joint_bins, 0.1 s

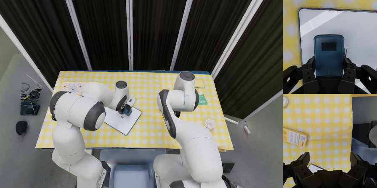R joints 0 -40 1 -154 0 111 46, 323 -251 303, -3 -1 -100, -100 1 3, 85. L joints -22 12 0 -144 0 155 50, 431 76 64, -1 0 -100, -90 44 1, 52. Camera -152 -47 1243, 53 0 -85, 4 -100 2

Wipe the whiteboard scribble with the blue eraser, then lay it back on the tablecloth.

128 128 128 128 128 128 128 255 128 128 128 125 128 131 128 36
